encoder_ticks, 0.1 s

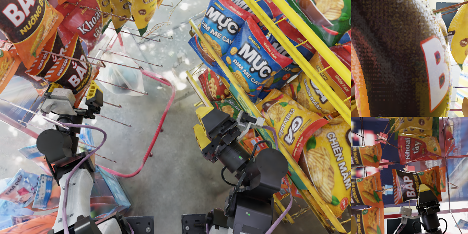R joints -17 37 41 -11 -55 85, 248 -84 890, 79 61 -7, -7 -3 -100, 94. L joints 24 76 30 56 32 -7, 384 226 834, 98 -14 15, -15 -99 3, 77. Camera 68 -12 1427, 34 -3 -94, -4 -100 2
1856,2472,2512,1927,1425,3015,94,2325,2918,2392,2686,2413,1969,77

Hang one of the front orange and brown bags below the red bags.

1856,2472,2512,1927,1425,3015,94,2314,2927,2407,2686,2398,1980,72
